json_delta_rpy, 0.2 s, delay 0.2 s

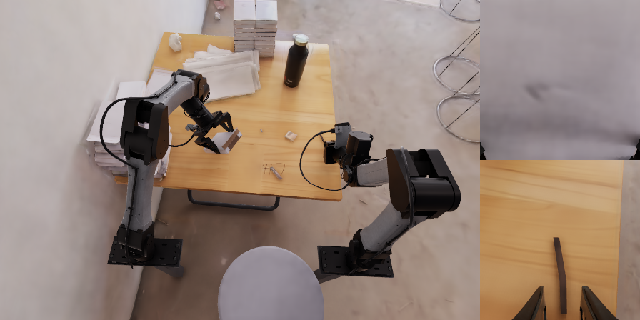R 392 -272 38, 80 17 -57, 21 -98 0, 26. L 351 98 89, -37 -62 -69, 87 -50 -2, 86. Camera -143 26 867, 48 2 -88, 4 -100 0

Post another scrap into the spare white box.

{"right": {"position": {"x": 2.3, "y": 1.0, "z": -2.6}, "rotation": {"roll": 0.0, "pitch": -0.2, "yaw": 0.0}, "grip": 0.27}, "left": {"grip": 0.85}}
